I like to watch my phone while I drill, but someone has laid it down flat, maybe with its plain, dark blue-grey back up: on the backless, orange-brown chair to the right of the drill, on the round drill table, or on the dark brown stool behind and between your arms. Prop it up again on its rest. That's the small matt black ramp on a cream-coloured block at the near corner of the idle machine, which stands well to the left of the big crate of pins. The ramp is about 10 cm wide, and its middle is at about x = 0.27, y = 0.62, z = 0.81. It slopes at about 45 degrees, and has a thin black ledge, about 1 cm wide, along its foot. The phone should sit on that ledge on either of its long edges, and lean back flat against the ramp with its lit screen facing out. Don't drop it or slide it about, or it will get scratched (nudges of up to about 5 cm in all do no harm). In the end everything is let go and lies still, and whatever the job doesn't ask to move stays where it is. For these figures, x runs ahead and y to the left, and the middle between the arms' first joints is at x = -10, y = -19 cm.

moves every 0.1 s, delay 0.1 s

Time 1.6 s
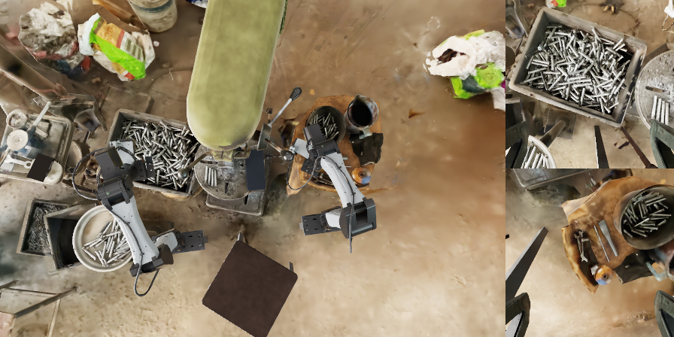C579 R561832322512599509530487594099 L401779309491587549599503514098

R486527474496464489500
R486521477497463490500
R485516478499463491500
R482510482500463492500
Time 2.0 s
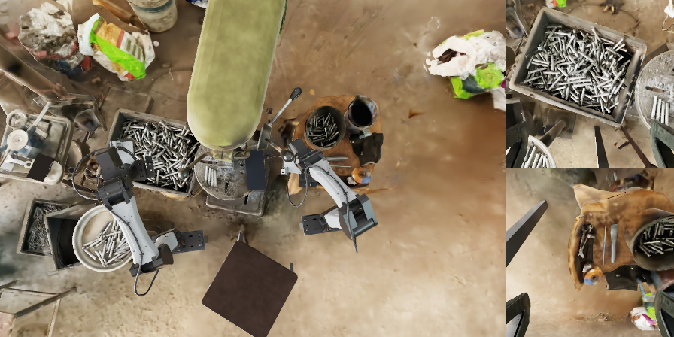C579 R556842313520598509492493599099 L401779309491587549599503514098

R480506484501463493500
R476501489503463494500
R474498490503463495500
R469494492503463496500
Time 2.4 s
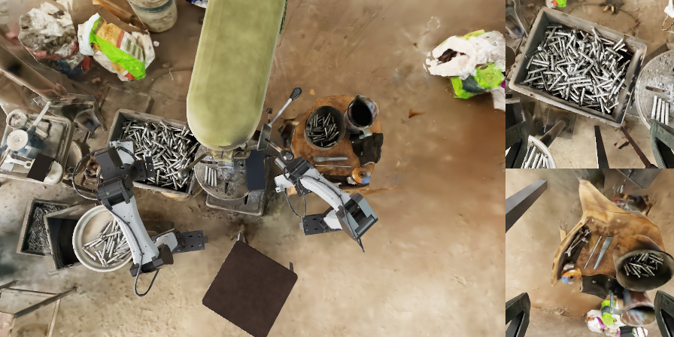C579 R548844307522596516455495589099 L401779309491587549599503514098

R466492493503463496500
R461489496503462497500
R455486499504462498500
R449484499504462499500
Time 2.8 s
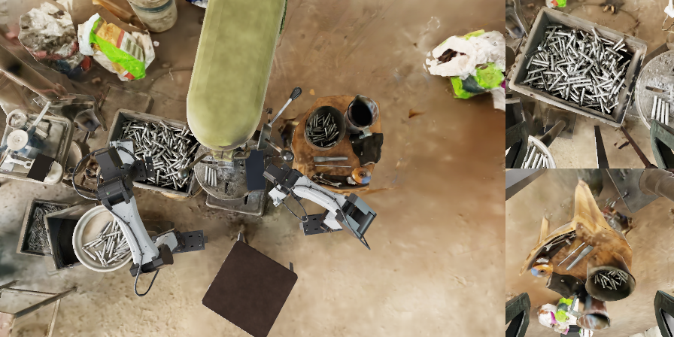C579 R537842303519595525424498565099 L401779309491587549599503514098

R446484498504462498500
R446485497503463498500
R448486497503465498500
R451487496503468498500
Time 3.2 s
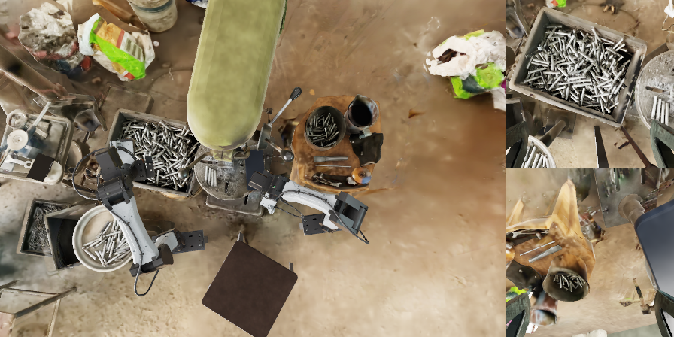C579 R521839301511594531406500533099 L401779309491587549599503514098

R454489495503470498500
R459491495503473498500
R463491495502476499500
R467492496502480500500
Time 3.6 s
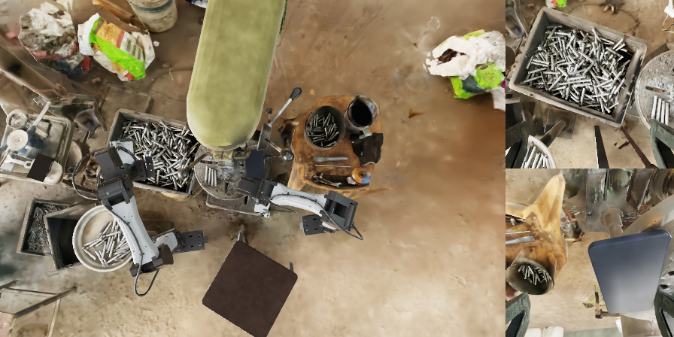C579 R510838298506594534400503507099 L401779309491587549599503514098

R470492497502483500500
R476493498502487500500
R480494499502490501500
R486494500502493501500
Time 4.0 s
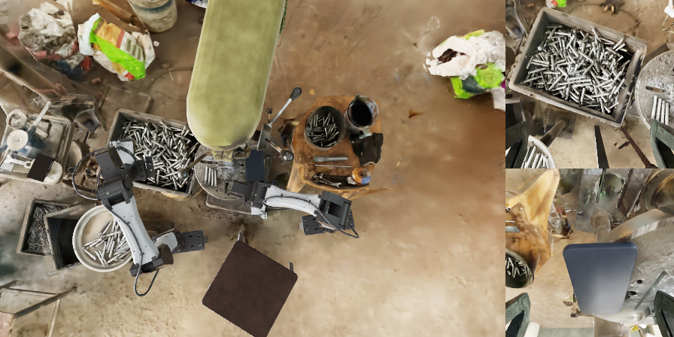C579 R504837297503594535400505494099 L401779309491587549599503514098

R488494500502495502500
R489494501501496502500
R489494501501497502500
R489494501501497503500
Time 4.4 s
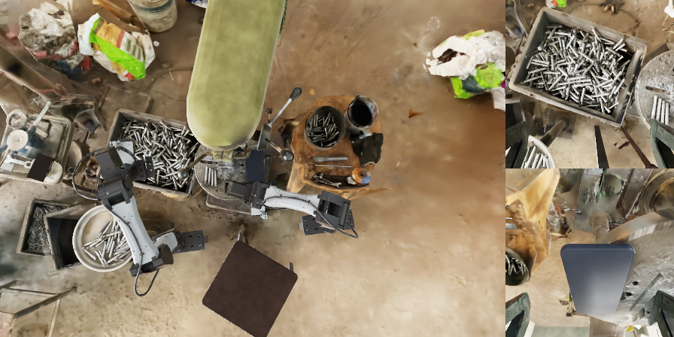C579 R504837297502594535400506492099 L401779309491587549599503514098

R489495501501497502500
R492496500501498502500
R494497500
R498499500
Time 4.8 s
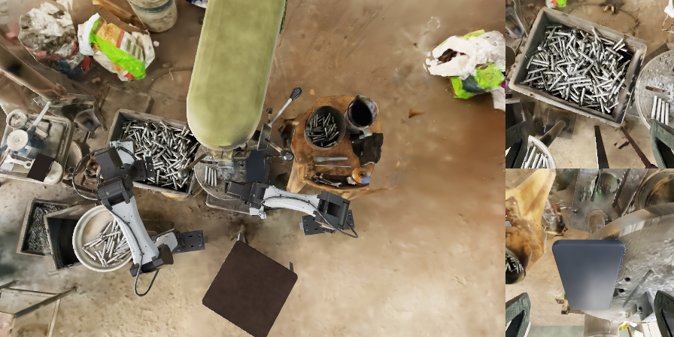C579 R502836297500593536401504490099 L401779309491587549599503514098

hold
hold
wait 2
R501505503
R502510506
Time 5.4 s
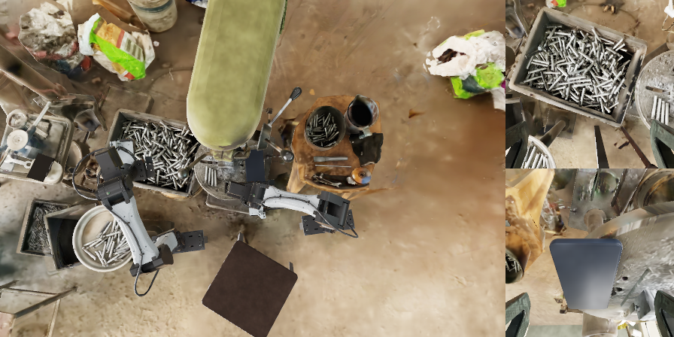C579 R501836297498593536401502490099 L401779309491587549599503514098

R505516508
R510521507499501496500
R514523507499502495500
R514519505499502495500
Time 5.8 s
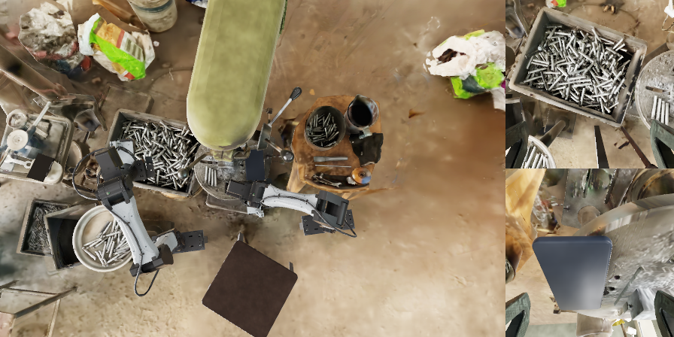C579 R499839299496593537401500489099 L401779309491587549599503514098

R513516504499502496500
R512516504499502496500
R512517504499502496500
R513517503498501496500
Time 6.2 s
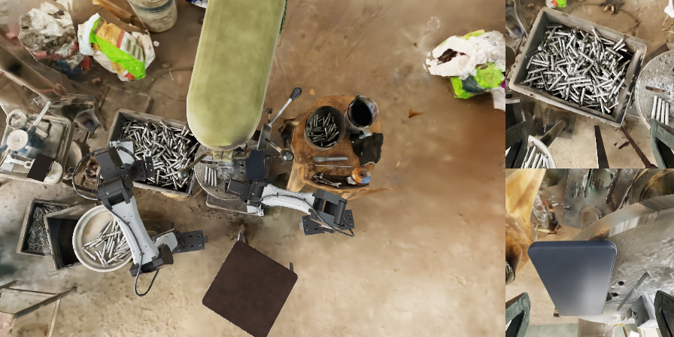C579 R499842300496593538401500489099 L401779309491587549599503514098

R513516503498501496500
R513515502498501496500
R512514501498501496500
R512512500498501496500
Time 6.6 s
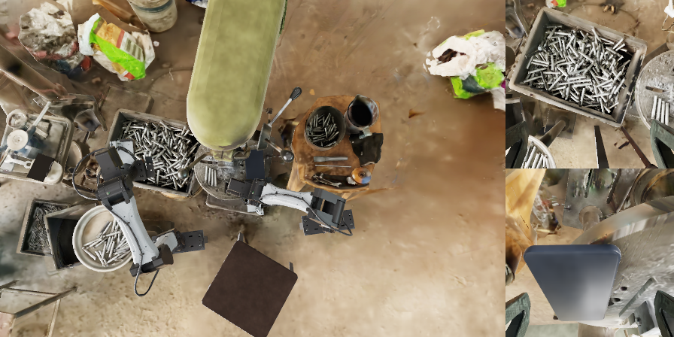C579 R499844301497593538401501489099 L401779309491587549599503514098

R512510500498502497500
R512510500498502497500
R512509500498502497500
R512509500498502497500
R509507500499501498500
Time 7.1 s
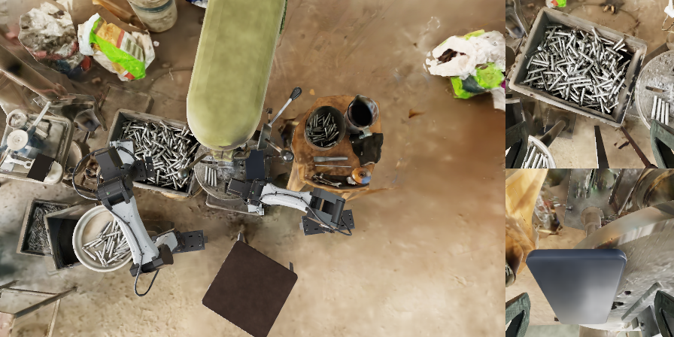C579 R501845301499593537401503490099 L401779309491587549599503514098

R505504499
R502502499
hold
hold
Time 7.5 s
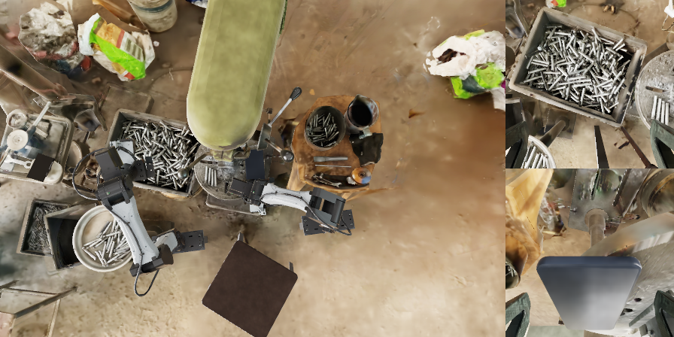C579 R502846301500593537401504490099 L401779309491587549599503514098

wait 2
R500502501
R500505502
R501507502
R501507501
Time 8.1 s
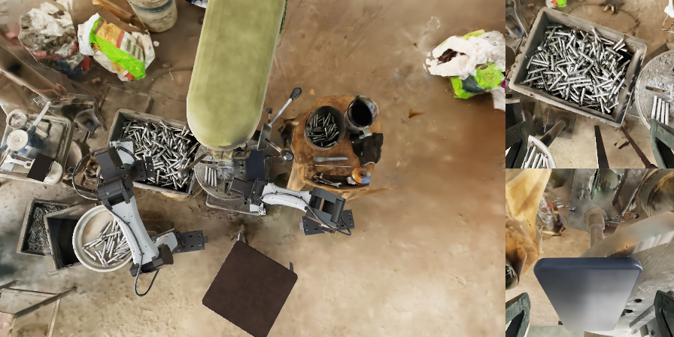C579 R502847301499593537400502491099 L401779309491587549599503514098

R502508501
R502509502
R502508501
R501505500
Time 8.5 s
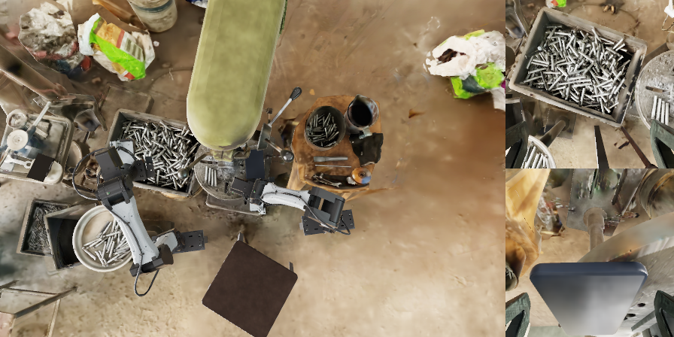C579 R502849302499593537400502491099 L401779309491587549599503514098

R501503499
R500502500
R500502500
R500502500
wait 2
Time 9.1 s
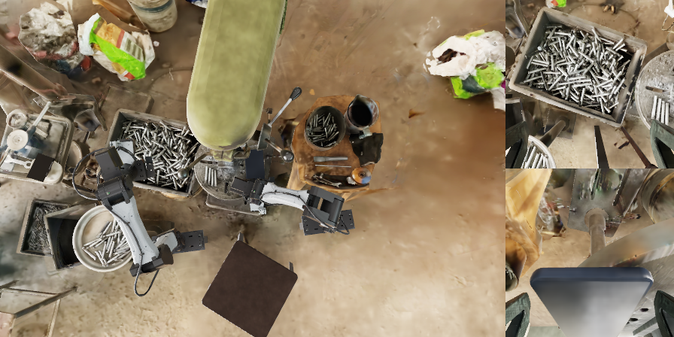C579 R502850302500593537401503490099 L401779309491587549599503514098

hold
hold
hold
R499500500500501500460
R499500500500501500460
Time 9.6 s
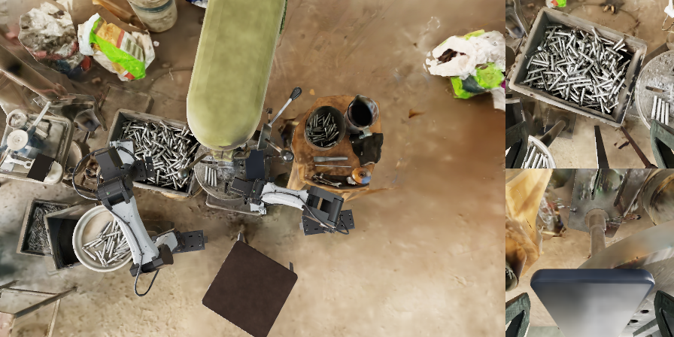C579 R502850302500593537401504490079 L401779309491587549599503514098

R499499500500501500460
R499499500500501500460
R499499500500501500460
R499492500 L501507504500500497500
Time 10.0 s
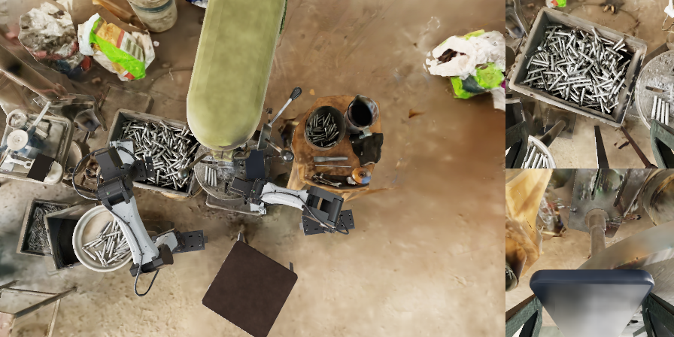C579 R502850302500593537401504490079 L401779309491587549599503514098

R499484500 L502513507499499494500
R498472497 L505526515499498488500
R495461495501501503490 L506535522499497482500
R497453488504505508490 L512548528498496474500
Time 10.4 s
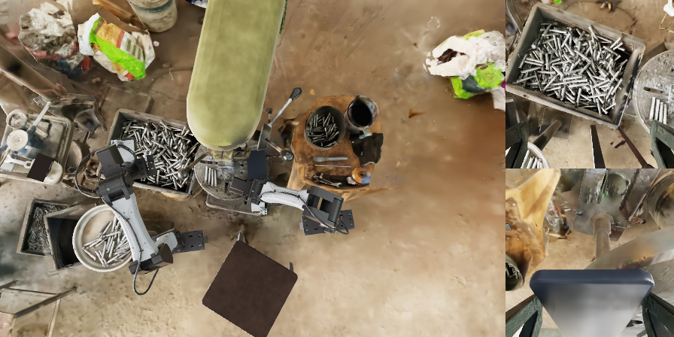C579 R505848300506594534401510490079 L402787313497588547599496515098

R499447481509508514490 L518555531499496469500
R504461474513514521490 L532552531500497464500
R512479472517519526490 L542545529502498461500
R511494468515520528490 L555534524503499460500
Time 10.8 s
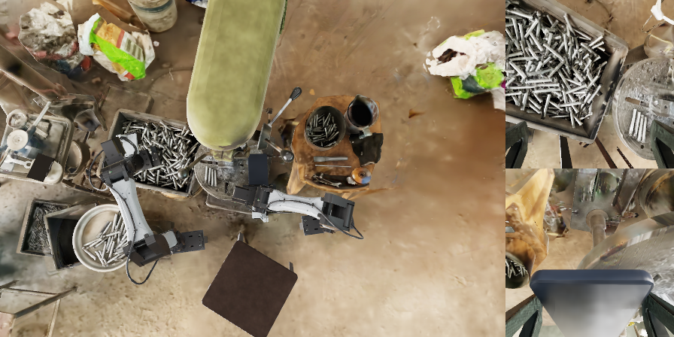C579 R506838291494591541400495498079 L407806323521586546593467519098

R501496466514518532490 L565526518503501458500
R484487463512513537490 L574521503500504457500
R478481461511510538490 L576519490498505457500
R478475461510507539490 L573518472495505457500
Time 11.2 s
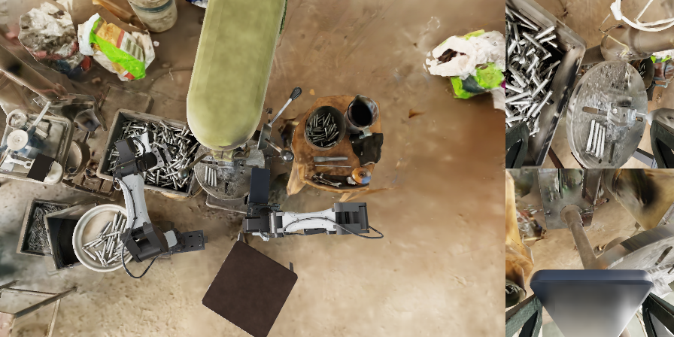C579 R502839275470581550407464503079 L426819326551571548574435516098

R479471461510505539490 L570513459493505458500
R486465465509504539490 L566503446492506459500
R491459468509503540490 L564497440491507460500
R500452473507504540490 L562485436490510462500
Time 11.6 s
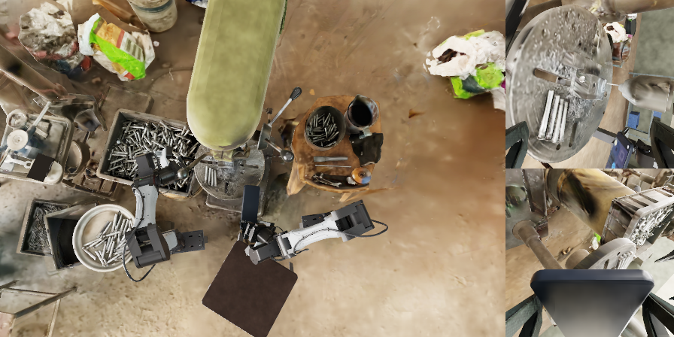C579 R494833257440562551427432497079 L446828311576551540546414520098

R505446477505503540490 L562475434488513464500
R509436482499502539490 L558455440490516469500
R513430485495500536490 L555443445490519473500
R515428489492497531490 L546436452491520479500
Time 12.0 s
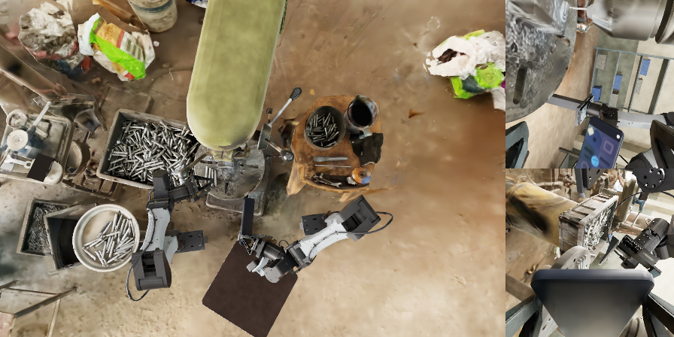C579 R494817245418535545460408498079 L465818293593527526523404515098

R515430491491494527490 L538438454488519484500
R516437494493492521490 L528444458488516488500
R516443495495491518490 L523443463493514490500
R515451495496490515490 L517446468496513491500
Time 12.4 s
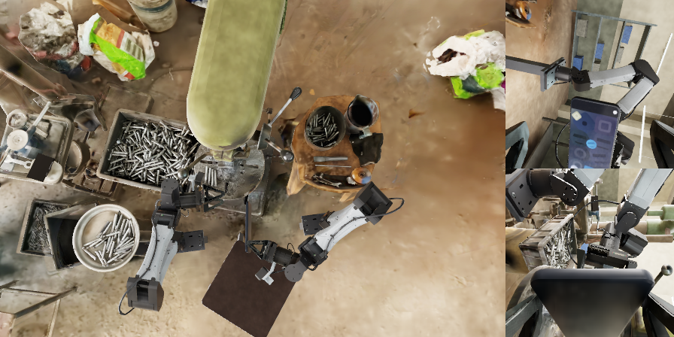C579 R497795241407515534487401509079 L476802279599515508513403519098

R513457495497489513490 L514450471497511493500
R512465494498490511490 L511457475498510494500
R511469494498491510490 L509462479500508495500
R509477494499492507490 L506469484500506496500
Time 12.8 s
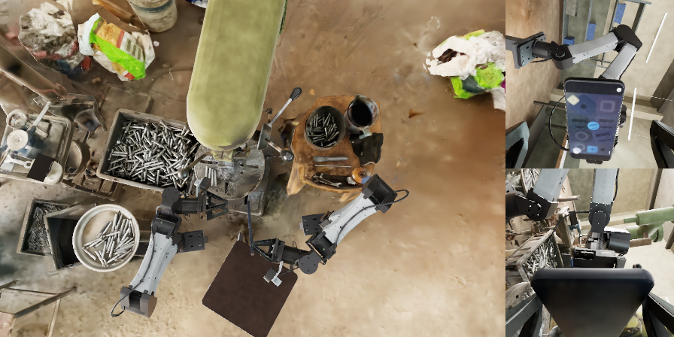C579 R500783240404505526499401513079 L480791271600509497509402519098

R508482496499493506490 L504474488501504497500
R506487497499495504490 L503479492502503497500
R505490497499496504490 L502481495503502498500
R505492498499497503490 L501484496503501498500
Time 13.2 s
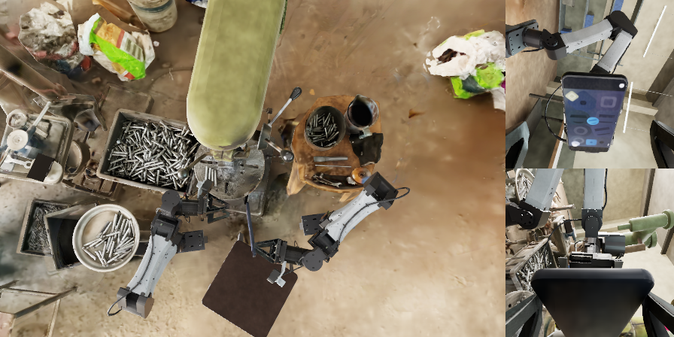C579 R500781239403503523500401513079 L481788269600507495508403521098

R505492499499498503490 L501485496504501498500
R505493499499498503490 L501486496504501499500
R505493499499498503490 L501486497504501499500
R504494500 L500488498504501499500
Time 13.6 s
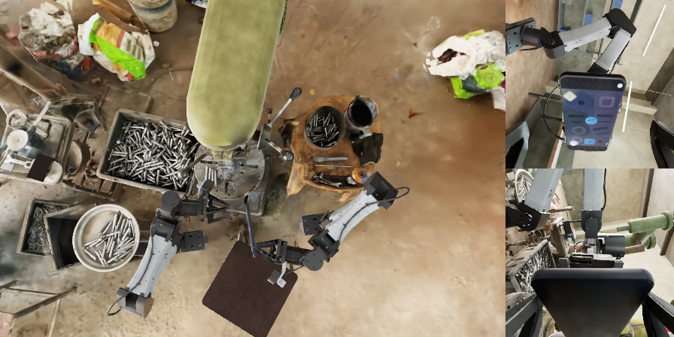C579 R501780239402501522502401514079 L481786268600507494508402521098

R502497500 L500494498503501499500
L500498498
hold
hold
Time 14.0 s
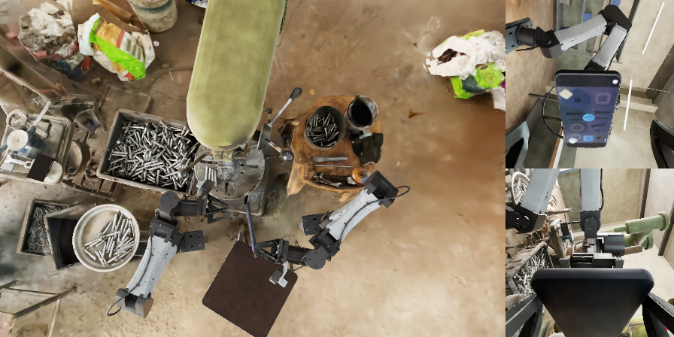C579 R502779239402500521503401514079 L481785268600506494507402519098

hold
hold
L507500497
L513500495502502500500
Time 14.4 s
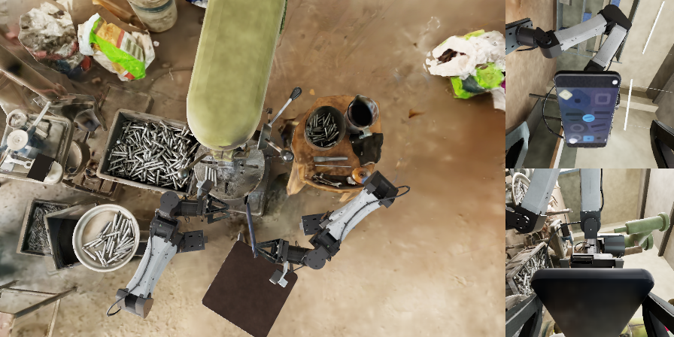C579 R502779239402500521503401514079 L482784267600506492507402517098

L520502496
L523505499500499502500
L524507504498497502500
L523507507497495502500
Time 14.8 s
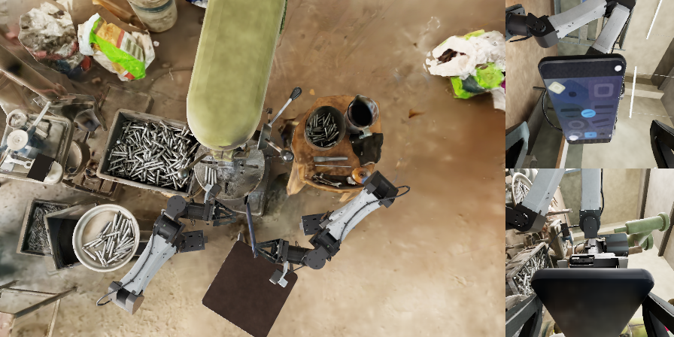C579 R502779239402500521503401514079 L489784262599506485508401512098

L515505509497494502500
L513505509496494502500
L513503509497495502500
L513503508497496501500
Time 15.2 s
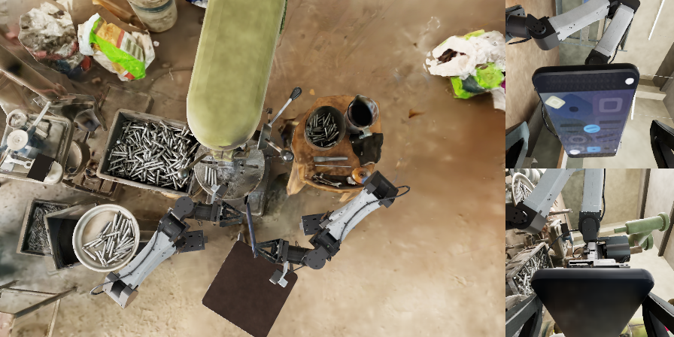C579 R502779239402500521503401514079 L493785262599507486509401512098

L512503508497496501500
L510502506497496501500
L510503506497496501500
L507501506497496501500
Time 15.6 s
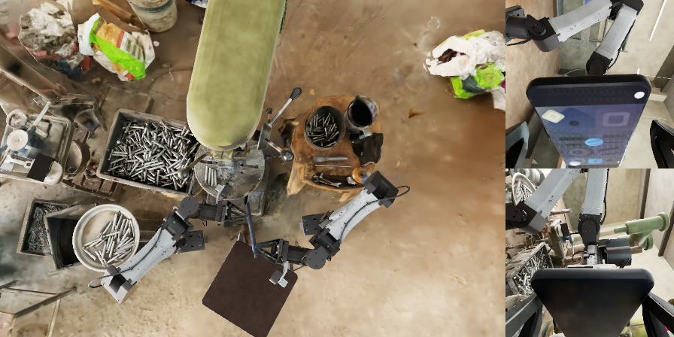C579 R502779239402500521503401514079 L497785262599507487509401512098

L507501506497496501500
L507501506497497501500
L506501506497497501500
L504501506497497501500
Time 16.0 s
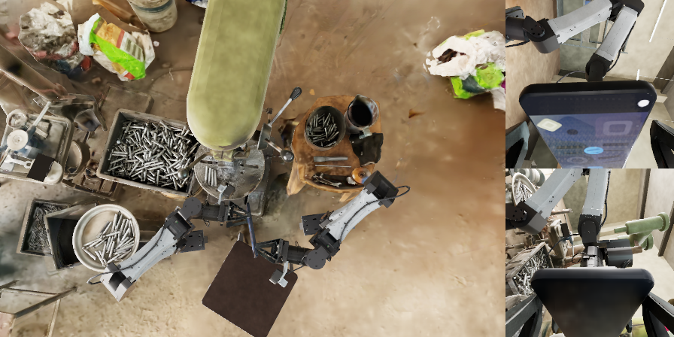C579 R502779239402500521503401514079 L499786263599508488509401513098

L502501505498497500500
L501500505498498500500
L501501504498498500500
L501502504497498501500
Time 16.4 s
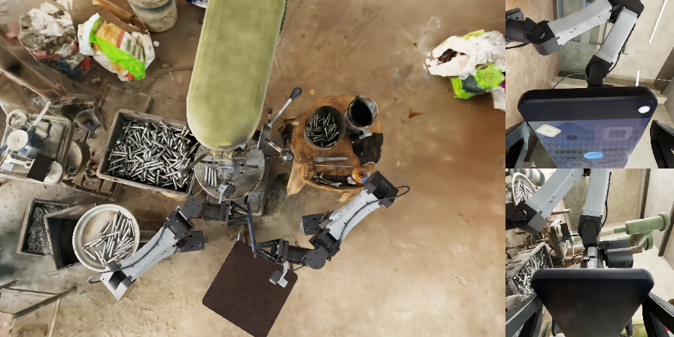C579 R502779239402500521503401514079 L499785263599507488509401513098

L501502504498498501500
L501501503
L500501502
hold
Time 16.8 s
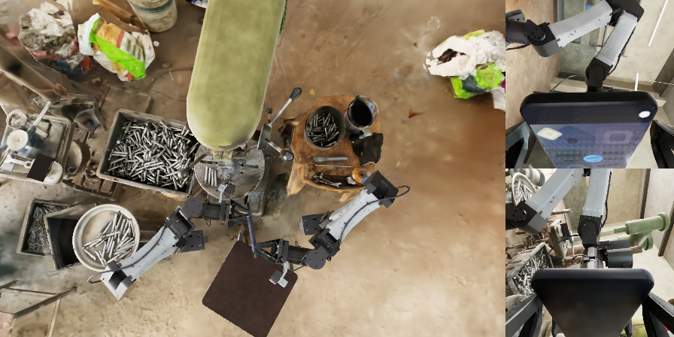C579 R502779239402500521503401514079 L499786264599508490509401514098

hold
hold
L500500500500500500460
L500500500500500500460
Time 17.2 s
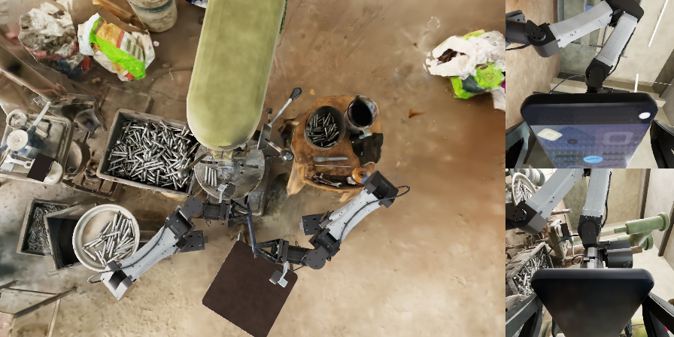C579 R502779239402500521503401514079 L499785264599508490509401514079

L500500500500500500460
L500500500500500500460
L500501500500500500460
hold
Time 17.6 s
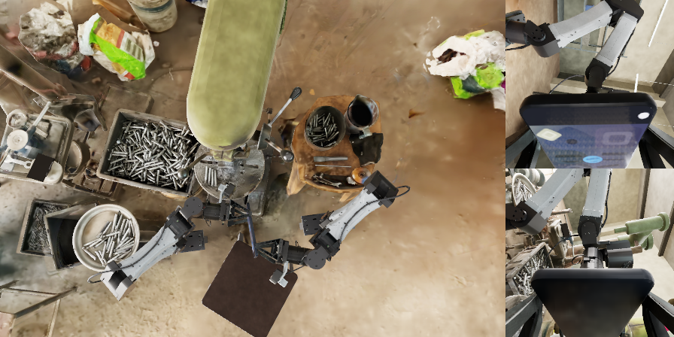C579 R502779239402500521503401514079 L499785264599508490509401515079

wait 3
R500500500500500500520
R500500500500500500520
R500500500500500500518
hold
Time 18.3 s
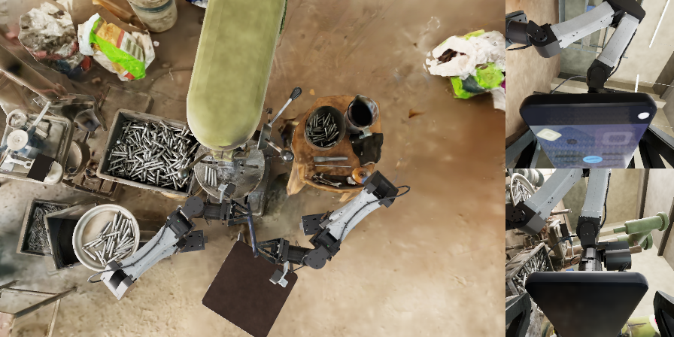C579 R502778239402499521504401515098 L499786264599509490510402515079

hold
hold
R506502498 L492499500
R513502497 L484499502
R522502498 L478512506501500502490
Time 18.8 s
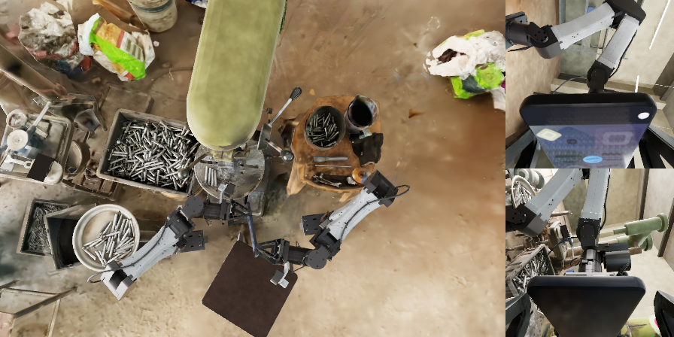C579 R503778237402499518504401515098 L498786265599509491510402516079

R528505501501503499500 L476526509502501504490
R527507503502504498500 L478551513502501509490
R524508505502506498500 L480567516503502512490
R517508508503506498500 L478573520505501513490
